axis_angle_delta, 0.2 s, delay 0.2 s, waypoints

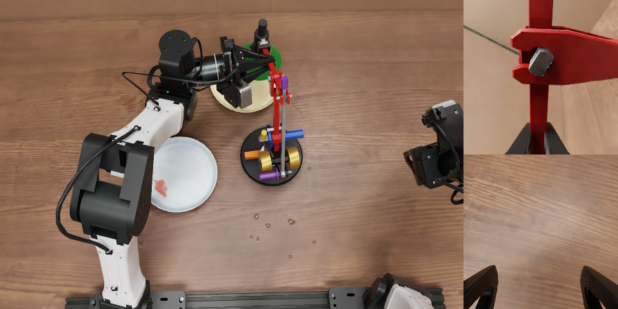R 270 -314 212, 48 10 -87, 27 -96 4, 59. L 454 -32 244, 14 -99 0, -45 -6 -89, 9. Camera 36 40 917, 32 1 -95, -2 -100 -1

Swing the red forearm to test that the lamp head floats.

right position: 0.0 0.0 0.0; rotation: -1.00 -0.05 -0.02 0.4; gripper: 5.9
left position: -0.8 2.4 0.7; rotation: 0.11 -0.46 0.88 13.5; gripper: 0.0
